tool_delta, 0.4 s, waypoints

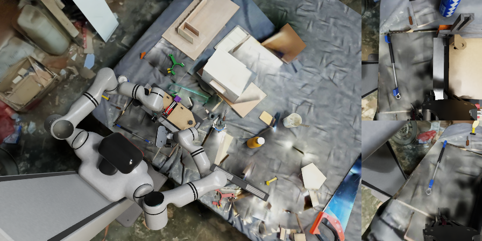R -83 1305 124, -37 93 3, 11 1 99, 10. L -114 1246 234, -5 100 -7, 60 8 79, 27. Camera 1321, 0 98 17, 100 0 0

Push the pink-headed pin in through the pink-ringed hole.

R500489462496500505490 L499500499500500500473
